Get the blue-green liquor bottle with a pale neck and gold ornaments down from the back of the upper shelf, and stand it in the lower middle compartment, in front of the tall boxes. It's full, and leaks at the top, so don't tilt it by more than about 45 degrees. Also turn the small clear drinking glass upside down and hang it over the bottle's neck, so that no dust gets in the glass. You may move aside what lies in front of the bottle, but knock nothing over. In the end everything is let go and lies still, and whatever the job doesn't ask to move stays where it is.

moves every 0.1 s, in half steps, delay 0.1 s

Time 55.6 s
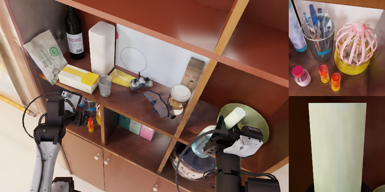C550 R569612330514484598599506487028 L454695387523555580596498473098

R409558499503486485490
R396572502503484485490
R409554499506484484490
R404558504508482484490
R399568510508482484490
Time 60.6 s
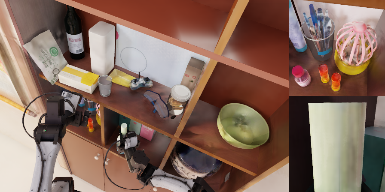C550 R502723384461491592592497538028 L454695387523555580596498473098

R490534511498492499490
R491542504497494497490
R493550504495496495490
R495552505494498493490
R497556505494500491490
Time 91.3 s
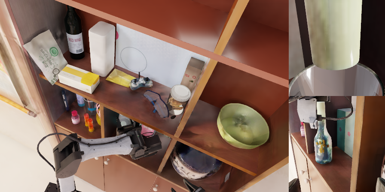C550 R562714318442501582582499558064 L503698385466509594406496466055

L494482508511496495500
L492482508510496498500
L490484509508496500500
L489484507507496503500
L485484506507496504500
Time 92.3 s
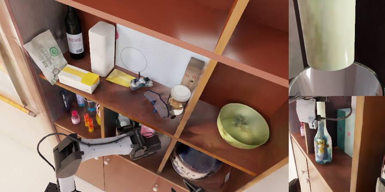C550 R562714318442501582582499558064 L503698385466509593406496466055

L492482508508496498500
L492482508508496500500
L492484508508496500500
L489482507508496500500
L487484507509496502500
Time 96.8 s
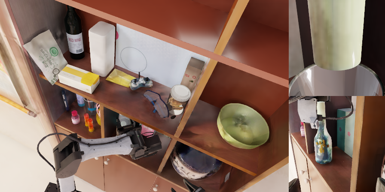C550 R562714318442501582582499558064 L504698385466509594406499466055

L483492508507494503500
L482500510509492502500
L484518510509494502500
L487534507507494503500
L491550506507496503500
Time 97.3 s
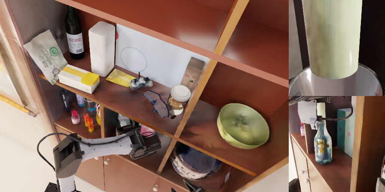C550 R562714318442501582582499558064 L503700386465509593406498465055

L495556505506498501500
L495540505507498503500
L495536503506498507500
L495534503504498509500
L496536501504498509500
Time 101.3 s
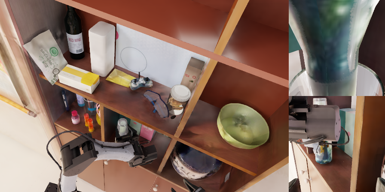C550 R562714318442501582582499558064 L502718385464506593407499464055

L501498504502500500528
L501498504502500500528
L500498502500500502515
L496498501
L494500499
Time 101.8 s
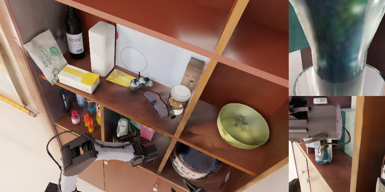C550 R562714318442501582582499558064 L503718386465506593406500465081

L494500499
L500498482500506502500
L508498463500514502500
L518496438500524502500
L520492429502528500500
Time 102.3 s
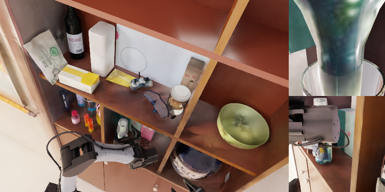C550 R562714318442501582582499558064 L505719382469506595405498469081

L512490448501522498500
L506492455501518498500
L504494458502516500500
L508496457500518502500
L506498466502514500500
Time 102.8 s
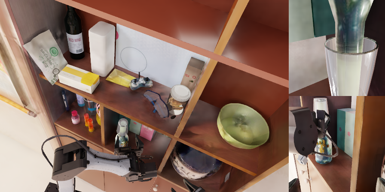C550 R562714318442501582582499558064 L510717371485506599401499485081

L500496473502512500500
L497496478502510500500
L497496480500508502500
L498496482501508504500
L498498482501508504500
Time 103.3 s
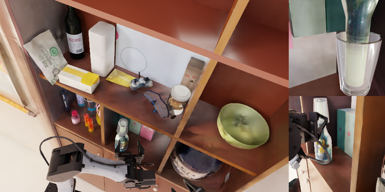C550 R562714318442501582582499558064 L512717366493506600400500493081

L496498482501508504500
L496496484500506502500
L494498491
L493498496
L491498498
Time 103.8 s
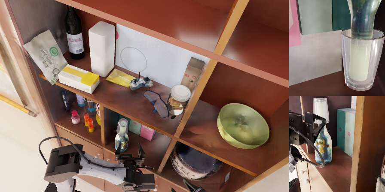C550 R562714318442501582582499558064 L513717363498506600400500498081

L493498497
L493498497
L496498499
L496498499
L496498499
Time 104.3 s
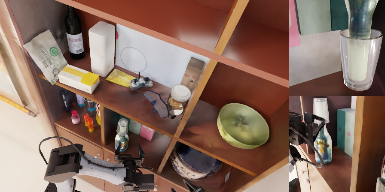C550 R562714318442501582582499558064 L513717363497506600400498498081

L496498499
L496498499
L496498499
L496498499
L496498499
L494498499
L494498499
L493498497
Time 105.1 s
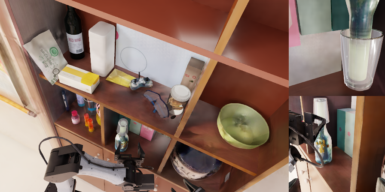C550 R562714318442501582582499558064 L513717363498506600400499498081

L494500499
L494500499
L494500499
L494500499
L494500499
L493500497
L494500499
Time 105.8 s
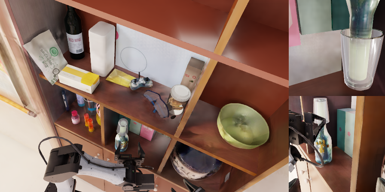C550 R562714318442501582582499558064 L513717363498506600400499498081

L494500499
L494500499
L494500499
L494500499
L494500499
L494500499
L494500499
L496500499
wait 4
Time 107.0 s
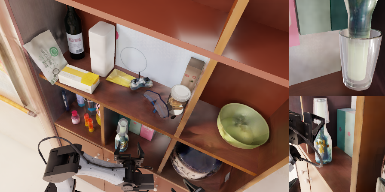C550 R562714318442501582582499558064 L513717363498506600400499498081

done
